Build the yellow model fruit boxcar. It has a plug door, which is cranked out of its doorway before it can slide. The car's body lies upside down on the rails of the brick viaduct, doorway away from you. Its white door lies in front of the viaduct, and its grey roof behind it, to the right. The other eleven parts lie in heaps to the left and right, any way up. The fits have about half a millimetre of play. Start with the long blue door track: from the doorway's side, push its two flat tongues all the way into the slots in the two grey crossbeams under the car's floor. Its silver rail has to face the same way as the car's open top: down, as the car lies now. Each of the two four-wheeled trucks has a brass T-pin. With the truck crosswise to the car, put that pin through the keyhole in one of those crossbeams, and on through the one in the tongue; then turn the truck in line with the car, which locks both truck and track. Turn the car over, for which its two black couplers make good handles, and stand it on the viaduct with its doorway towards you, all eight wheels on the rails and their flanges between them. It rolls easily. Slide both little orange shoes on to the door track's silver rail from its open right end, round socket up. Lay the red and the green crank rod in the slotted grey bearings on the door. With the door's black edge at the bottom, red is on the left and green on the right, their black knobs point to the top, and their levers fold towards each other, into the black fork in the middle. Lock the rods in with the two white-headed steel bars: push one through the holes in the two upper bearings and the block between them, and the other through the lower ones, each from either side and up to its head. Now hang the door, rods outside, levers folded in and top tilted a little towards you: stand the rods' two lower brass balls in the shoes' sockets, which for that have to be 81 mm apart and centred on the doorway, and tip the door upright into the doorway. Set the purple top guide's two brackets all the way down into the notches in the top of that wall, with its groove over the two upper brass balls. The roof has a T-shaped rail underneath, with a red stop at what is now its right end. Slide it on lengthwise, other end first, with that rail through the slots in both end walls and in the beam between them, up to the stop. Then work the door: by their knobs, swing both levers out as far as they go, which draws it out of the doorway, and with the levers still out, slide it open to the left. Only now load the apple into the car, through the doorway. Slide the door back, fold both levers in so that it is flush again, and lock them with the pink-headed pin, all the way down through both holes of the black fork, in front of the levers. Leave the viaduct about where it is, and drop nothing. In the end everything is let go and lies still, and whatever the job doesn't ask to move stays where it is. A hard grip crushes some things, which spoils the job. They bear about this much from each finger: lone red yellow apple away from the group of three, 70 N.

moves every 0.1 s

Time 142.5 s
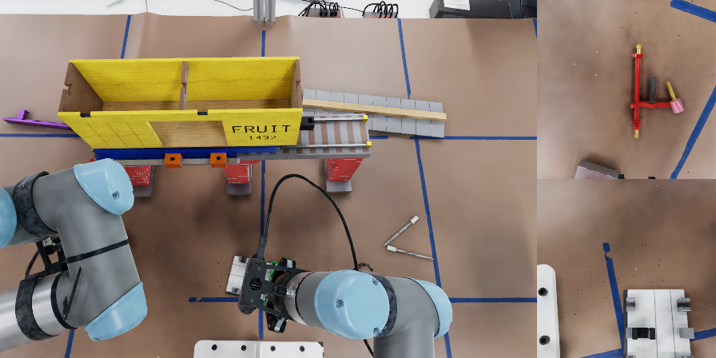C570 R500682257467594507521500598000 L414677296498597526405507469022

R501497501 L497498503
L498498502
hold
hold
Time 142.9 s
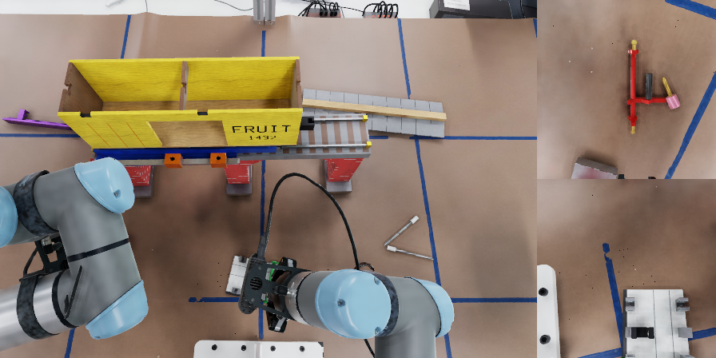C570 R501681257467594507521500598000 L413677297497596526405505469022

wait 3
R502504502
R506507505
R511513509
R516519513
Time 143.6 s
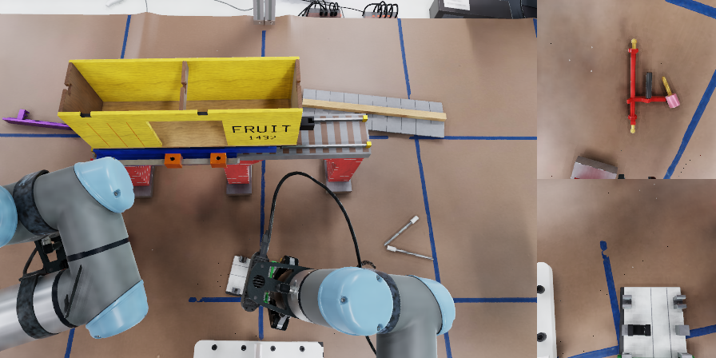C570 R502683259467594507521500598000 L413677297497596526405505469022

R520522515
R522525517
R519526515
R515527513
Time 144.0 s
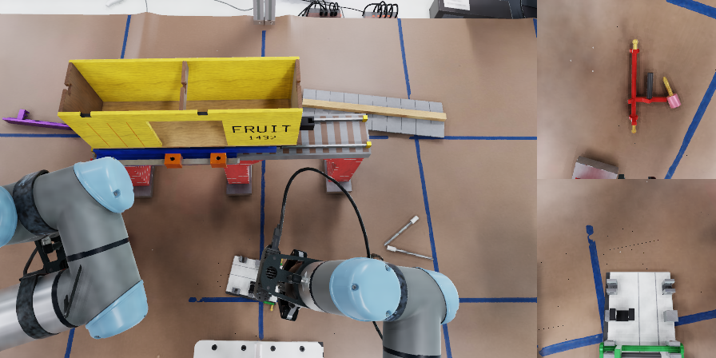C570 R507688262467594507521500598000 L413677297497596526405506469022

R508525509
R502522506
R496516504
R491511503
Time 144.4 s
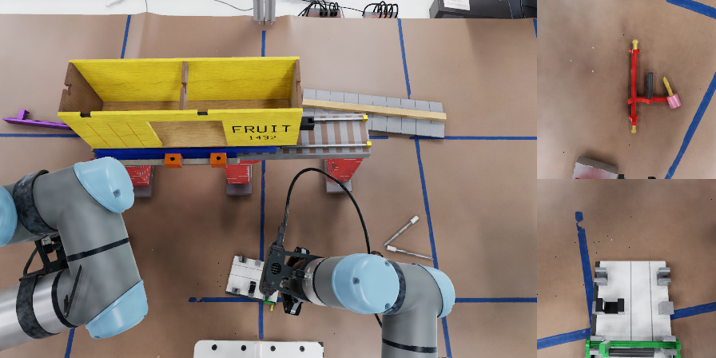C570 R508694264467594507521500598000 L413677297497596526405506469022

R488507503
R486505503
R487504503
R488503502
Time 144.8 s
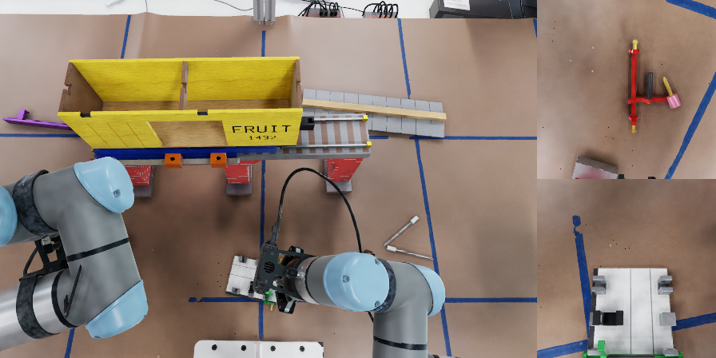C570 R505695265467594507521500598000 L413677297497596526405506469022

R490503502
R491503502
R494502501
R496502501
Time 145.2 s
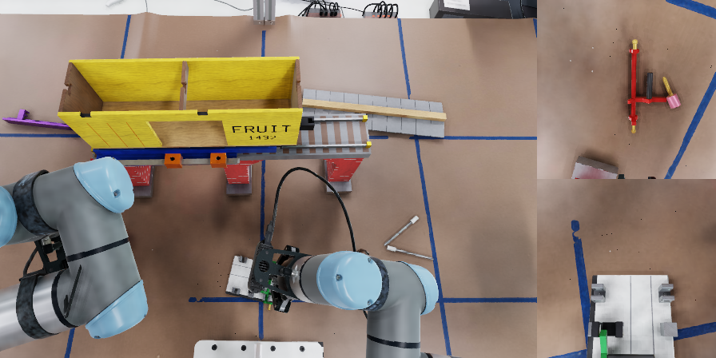C570 R503695265467594507521500598000 L413677297497596526405506469022

R497501500
hold
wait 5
R502496500 L501505498
R504491499 L502509496
